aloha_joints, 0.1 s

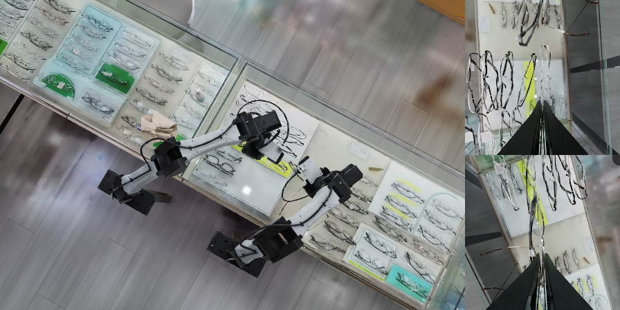R joints -24 111 87 -66 -19 -95, 353 -327 101, 14 30 -94, 94 -33 3, 8. L joints -38 138 127 -69 24 51, 353 -139 98, -13 -41 -90, -99 5 11, 5. Camera 133 -139 1522, 11 6 -99, 48 -88 0
[-0.671, 2.403, 2.217, -1.213, 0.413, 0.884, 0.05, -0.422, 1.931, 1.520, -1.157, -0.339, -1.656, 0.08]

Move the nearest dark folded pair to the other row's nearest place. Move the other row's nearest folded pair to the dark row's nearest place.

[-0.694, 2.468, 2.282, -1.246, 0.433, 0.917, 0.00, -0.483, 1.975, 1.586, -1.203, -0.347, -1.715, 0.03]
